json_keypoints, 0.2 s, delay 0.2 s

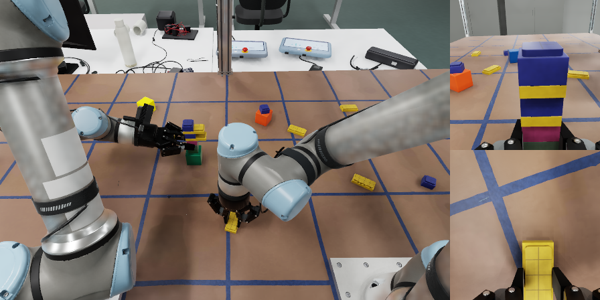R 220 -15 17, 1 0 -100, -31 -95 -1, 31. L 460 110 81, 1 -97 -26, -100 -1 -1, 32. Camera -138 6 668, 69 0 -72, -1 -100 -1
{"right": {"points": [218.4, -15.9, 137.4, 227.4, 8.7, 17.5, 211.6, -39.5, 17.2]}, "left": {"points": [458.5, 225.9, 112.2, 433.9, 109.8, 80.6, 486.0, 110.3, 81.0]}}

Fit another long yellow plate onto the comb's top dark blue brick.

{"right": {"points": [225.3, -13.0, 189.1, 229.5, -3.4, 69.2, 221.7, -22.0, 69.1]}, "left": {"points": [458.5, 225.9, 112.3, 449.9, 109.9, 80.9, 470.1, 110.2, 81.1]}}
